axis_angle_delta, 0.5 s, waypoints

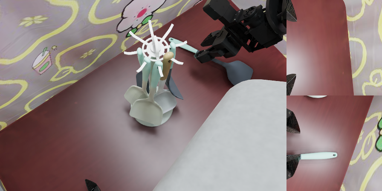R 371 -314 98, 41 18 -90, 39 -92 -1, 40. L 264 234 81, 79 -10 -60, -15 -99 -2, 92. Camera 159 57 874, 24 -17 -96, -58 -81 0

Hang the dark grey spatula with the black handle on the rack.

right position: 3.4 -2.2 -2.5; rotation: -0.45 0.89 0.01 8.2; gripper: 4.1
